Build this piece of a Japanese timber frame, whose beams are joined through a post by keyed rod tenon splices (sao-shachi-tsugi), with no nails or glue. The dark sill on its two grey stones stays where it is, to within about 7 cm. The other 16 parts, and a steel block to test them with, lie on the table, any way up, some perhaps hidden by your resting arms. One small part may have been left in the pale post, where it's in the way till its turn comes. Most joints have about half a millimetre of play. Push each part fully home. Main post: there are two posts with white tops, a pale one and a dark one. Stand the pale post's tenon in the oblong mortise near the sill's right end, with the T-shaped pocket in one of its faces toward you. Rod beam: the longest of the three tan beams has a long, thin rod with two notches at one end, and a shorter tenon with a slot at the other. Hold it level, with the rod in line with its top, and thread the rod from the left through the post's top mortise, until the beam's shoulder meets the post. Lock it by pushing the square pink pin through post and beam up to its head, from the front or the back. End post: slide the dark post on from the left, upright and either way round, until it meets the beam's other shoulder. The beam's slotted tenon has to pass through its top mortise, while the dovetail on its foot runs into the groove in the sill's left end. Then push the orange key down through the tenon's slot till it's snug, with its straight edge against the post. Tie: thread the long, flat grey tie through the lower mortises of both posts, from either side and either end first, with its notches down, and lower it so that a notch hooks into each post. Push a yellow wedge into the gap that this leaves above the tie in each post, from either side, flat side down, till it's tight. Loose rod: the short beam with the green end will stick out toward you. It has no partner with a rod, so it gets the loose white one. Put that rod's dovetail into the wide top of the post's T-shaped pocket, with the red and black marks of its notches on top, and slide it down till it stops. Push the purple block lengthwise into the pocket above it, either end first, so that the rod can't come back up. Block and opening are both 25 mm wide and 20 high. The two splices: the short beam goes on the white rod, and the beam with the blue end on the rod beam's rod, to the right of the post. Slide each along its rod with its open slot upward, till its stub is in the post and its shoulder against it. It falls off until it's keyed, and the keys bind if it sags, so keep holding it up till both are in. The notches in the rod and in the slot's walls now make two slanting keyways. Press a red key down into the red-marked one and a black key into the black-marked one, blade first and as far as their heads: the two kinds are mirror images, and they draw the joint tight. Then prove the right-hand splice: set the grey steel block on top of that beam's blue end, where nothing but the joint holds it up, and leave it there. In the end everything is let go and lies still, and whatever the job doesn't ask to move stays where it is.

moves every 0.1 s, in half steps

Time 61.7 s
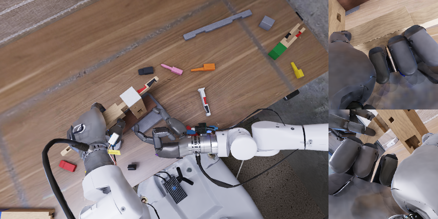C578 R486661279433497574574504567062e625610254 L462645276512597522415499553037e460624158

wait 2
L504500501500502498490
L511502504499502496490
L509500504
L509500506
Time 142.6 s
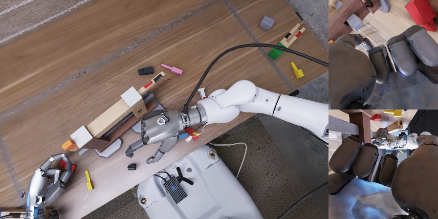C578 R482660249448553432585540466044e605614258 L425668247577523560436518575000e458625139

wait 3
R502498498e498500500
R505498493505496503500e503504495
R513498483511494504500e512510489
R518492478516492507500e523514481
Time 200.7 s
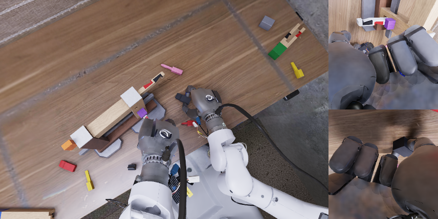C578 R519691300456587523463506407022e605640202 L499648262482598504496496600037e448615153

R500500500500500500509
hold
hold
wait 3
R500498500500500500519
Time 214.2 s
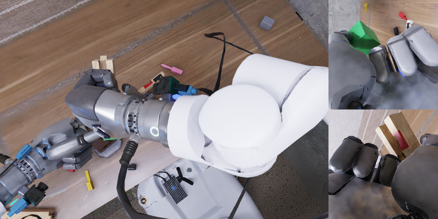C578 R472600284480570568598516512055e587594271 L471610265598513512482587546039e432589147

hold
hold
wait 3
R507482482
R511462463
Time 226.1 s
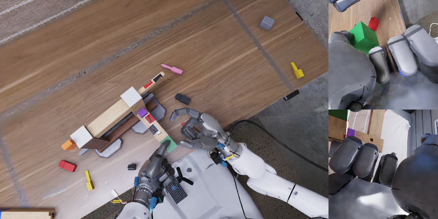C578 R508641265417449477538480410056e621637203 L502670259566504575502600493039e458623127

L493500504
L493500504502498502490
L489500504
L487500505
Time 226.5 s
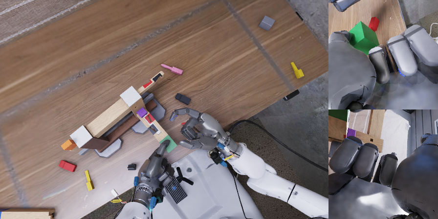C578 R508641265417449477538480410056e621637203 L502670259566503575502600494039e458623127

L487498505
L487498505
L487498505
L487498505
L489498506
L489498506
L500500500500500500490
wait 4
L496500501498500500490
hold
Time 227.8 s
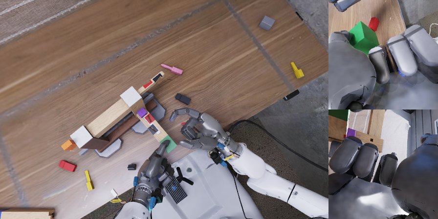C578 R508641265417449477538480410056e621637203 L502670259566503575502600494039e458623127

hold
hold
hold
R479478496511496492494
R457456491521490485494
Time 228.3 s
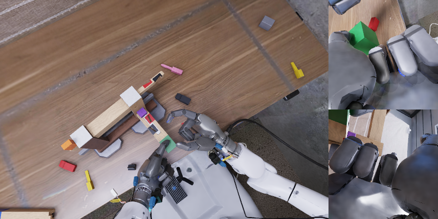C578 R504640263416454472539482410054e622637204 L502670259566503575502600493039e458623127

R447436491537488482500
R439434490545486478500
R441442490550486475500
R444452487556486474500
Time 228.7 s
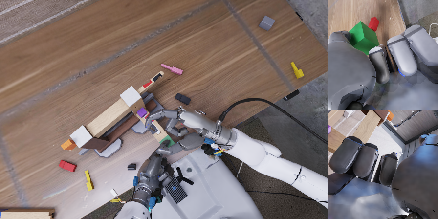C578 R493631260414477455547500412052e624635211 L502670259566503575502600493039e458623128

R456470493558488476500
R465480499559490478500
R477494507561490479500
R484502512561490481500
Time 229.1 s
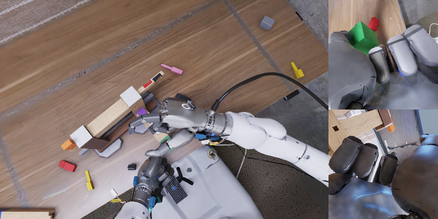C578 R485629258418518445558530424052e623631225 L502670259566503575502600493039e458623128

R494510520562490483500
R499520525560490483500
R509526533560492485500
R514528536561492487500
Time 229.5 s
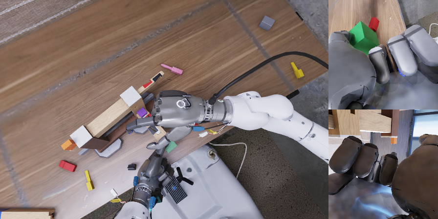C578 R486635262426550455568552447052e622626236 L502670259566503575502600493039e458623128

R521532543563488487500
R526534546561488489500
R531536551562488491500
R535538550562484491500
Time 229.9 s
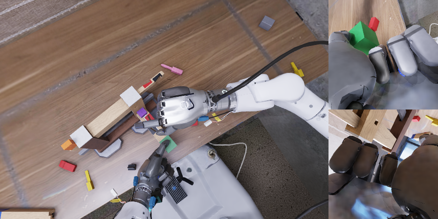C578 R491644270435572476576562481052e622620244 L502670259566503575502600493039e458623128

R542538553560482492500
R544540554560482492500
R550544553559480490500
R553544548557478490500
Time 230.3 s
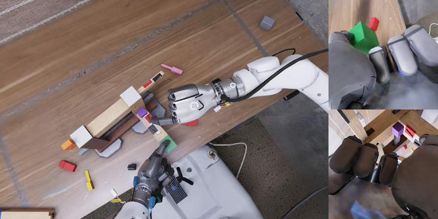C578 R500653280442581499580558514052e624615250 L502670259566503575502600493039e458623128

R557546545557476490500
R560550543555474489500
R568554541554472487500
R572558542554470485500
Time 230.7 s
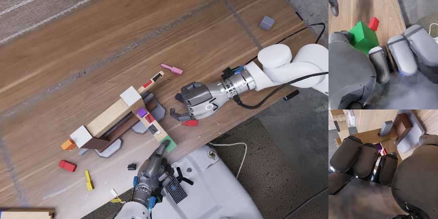C578 R515666292448581526578534552052e630606253 L502670259566503575502600493038e458623128

R573562536547472482500
R572562530543474483500
R553554518530480488500
R536546505517486492500
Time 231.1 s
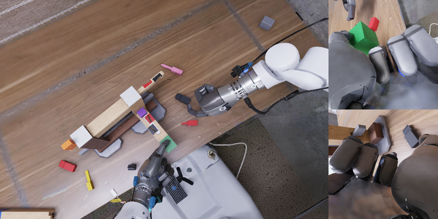C578 R527677299451577540571509570052e635602253 L502670259566503575502600493038e458623128

R522536499509492496500
R519528502507496496500e508482507
R510514500e504482509
R506506501
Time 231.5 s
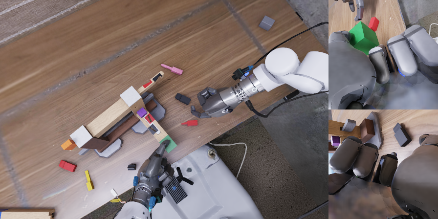C578 R530681299451577542569504572052e635600254 L502670259566503575502600493038e458623128

hold
hold
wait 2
R473514497
R448526495500502500500
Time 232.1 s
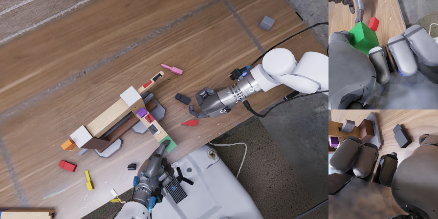C578 R527683299451576542569504572052e633602254 L502670259566503575502600493038e458623128

R445526491
R464530505500502500488
R475536519500502498488
R485528515500500498489e475500517
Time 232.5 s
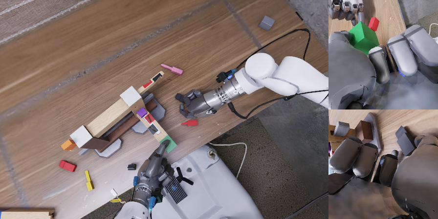C578 R519689300452577542570504572038e626607256 L502670259566503575502600493038e458623128

R491514508500500500494e487488517
R501508506502500500488
R502508500500500500491
R502508500500500500485
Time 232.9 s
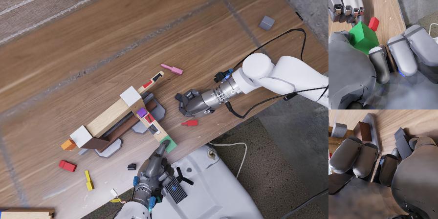C578 R518690301451576543569504572022e625605257 L502670259566503575502600493038e458623128

R502508500500500498488
R502506500500500498481
R504506497500500498481e499492506
R504506497500500500481e501492506
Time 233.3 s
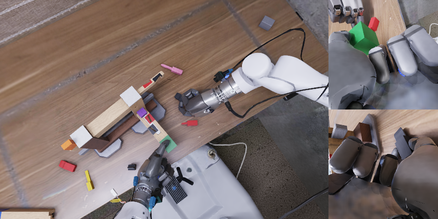C578 R518690301451576543570504572022e625605258 L502670259566503575502600493038e458623128

R504508497
R504506497
R504482499
R504460499
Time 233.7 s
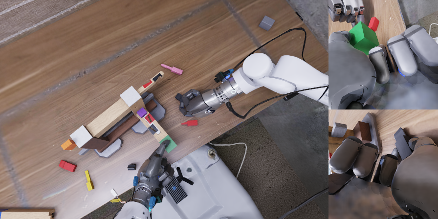C578 R519689300452577542570504572022e625604258 L502670259566503575502600493038e458623128

R498442500
R493432506
R493454506
R495478505
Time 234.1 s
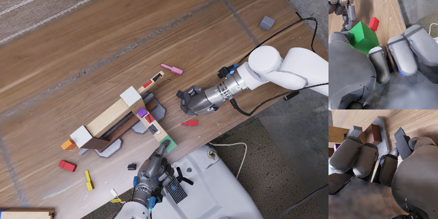C578 R519681300452577542569504572022e628600259 L502670259566503575502600493038e458623128

R496492503
R496494503
R496494503
R498494500
R498496500
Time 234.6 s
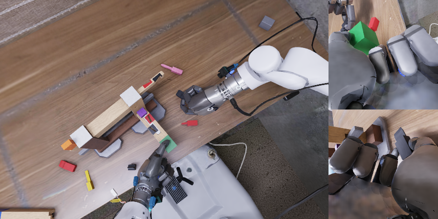C578 R519680300452577543570504572021e628600259 L502670259566503575502600493038e458623128

hold
hold
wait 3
R499488484489508498490
R499476467478516494490
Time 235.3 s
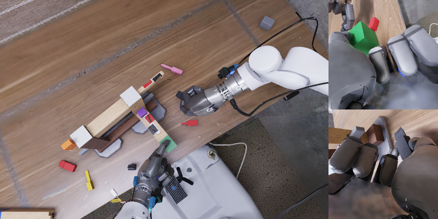C578 R519679298454579540573507568021e629599259 L502670259566503575502600493038e458623128

R497464458470522494490
R496458454464526493490
R494456450460532492490
R492454451457534491490
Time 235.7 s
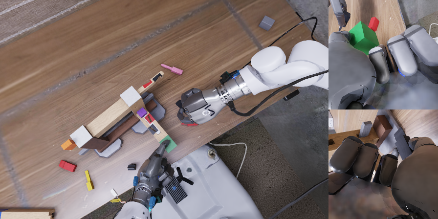C578 R517671288465591524586520547021e630598259 L502670259566503575502600493038e458623128

R488456453455534491490
R485456458455534491490
R485462466455536489490
R484466471455536489490
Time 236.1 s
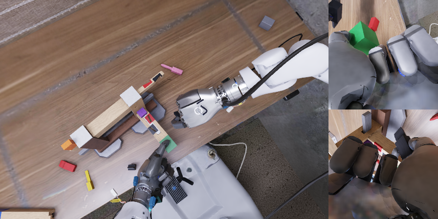C578 R513661278475597499596525515021e629599259 L502670259566503575502600493038e458623128

R478472474453536491490
R476474474453536491490
R474480475453534489490
R470482476453534489490
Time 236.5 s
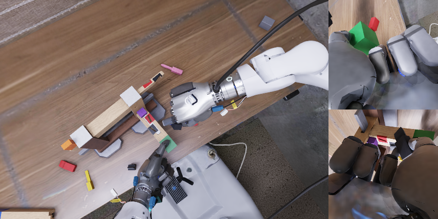C578 R508654273476593471596519481021e628600259 L502670259566503575502600493038e458623128

R467482480453536489490
R463480481453534489490
R460484486453534491490
R457484489453536491490
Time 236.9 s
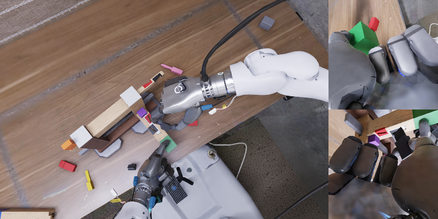C578 R500650271471580448588501453021e627603258 L502670259566503575502600493038e458623128

R458488493455532491490
R458490494460528492490e480530490
R467502501471522496490e481528490
R477508505481516498490
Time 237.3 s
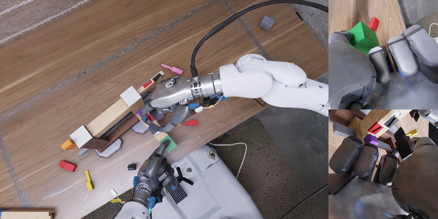C578 R493648270464567435579484440021e624607256 L502670259566503575502600493038e458623128

R487510507489510498490
R491508504492506500490
R494506501
R498504500
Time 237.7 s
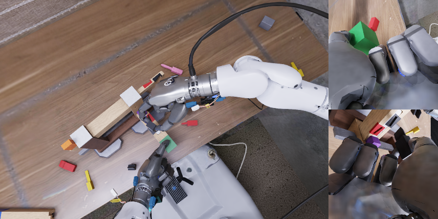C578 R491650271462564433576480438021e623608256 L502670259566503575502600493038e458623128

hold
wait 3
R498506500
R498512500
R500514498502498500490
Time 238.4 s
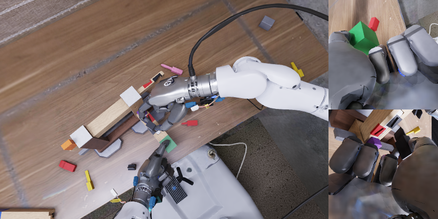C578 R491651271462564433576480438021e623609256 L502670259566503575502600493038e458623128

R500514498
R500514498
R500514498
R500512498
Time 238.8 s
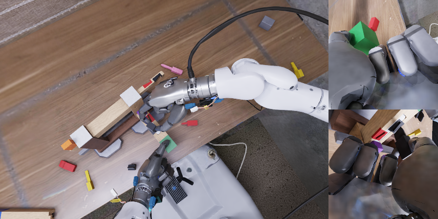C578 R491654271462564433576480438021e622610256 L502670259566503575502600493038e458623128

R500510498
R500508500
R500508500
R500508498
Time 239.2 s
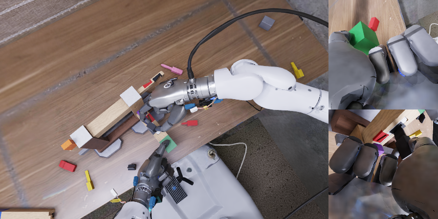C578 R491655271462564433576480438021e622610255 L502670259566503575502600493038e458623128

R500508498
R500508498
R502508498
R502508498
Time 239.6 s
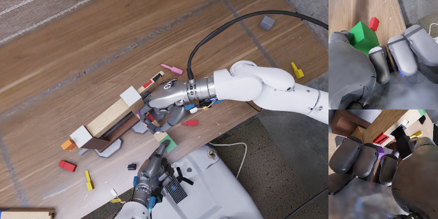C578 R491657271462564433576480438021e622610255 L502670259566503575502600493038e458623128

R502508500500500498490
R502510500
R502514498
R504516499
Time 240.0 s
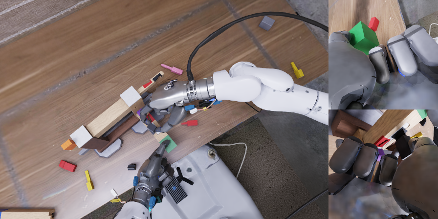C578 R491658271462564433576480438021e621611255 L502670259566503575502600493038e458623128

R504514499
R502512500
R502512500
R502512500
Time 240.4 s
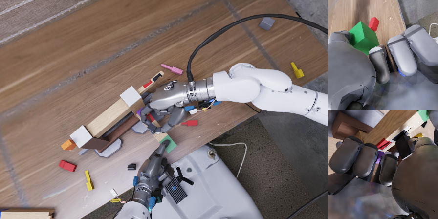C578 R491659271462564433576480438021e621611255 L502670259566503575502600493038e458623128

R502512500
R502512500
R502510500
R502508500
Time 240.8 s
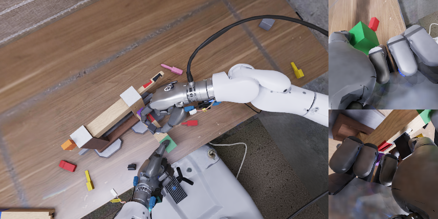C578 R491661271462564433576480438021e621611255 L502670259566503575502600493038e458623128

R502508500
R502510500
R502512500
R504514499
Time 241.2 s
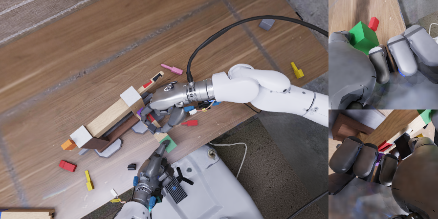C578 R491661271462564433576480438021e621611255 L502670259566504575502600493038e458623128

R504516499
R504518499499502496490
R500500500500500500490
hold
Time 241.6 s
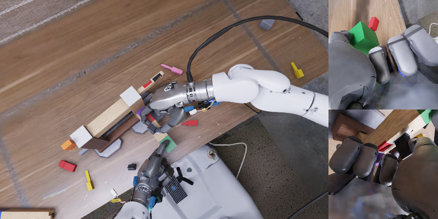C578 R491661271462564433576481438021e621612255 L502670259566504575502600493038e458623128

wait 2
R500502500500500500526
R500502500500500500526
R500502500500500500520
hold
